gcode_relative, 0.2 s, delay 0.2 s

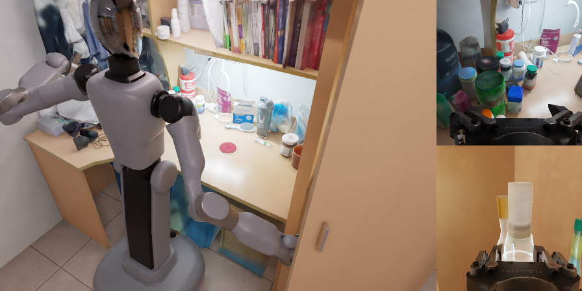R 216 -838 44, 87 -45 -19, -46 -89 0, 44. L 300 463 299, 75 -30 -59, -36 -93 1, 102. Camera -751 -832 1103, 67 40 -62, 51 -86 0

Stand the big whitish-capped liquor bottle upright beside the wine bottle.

T1 G91 G1 X-0.4 Y-0.1 Z-0.2 A0.0 B0.0 C0.0 S0.0
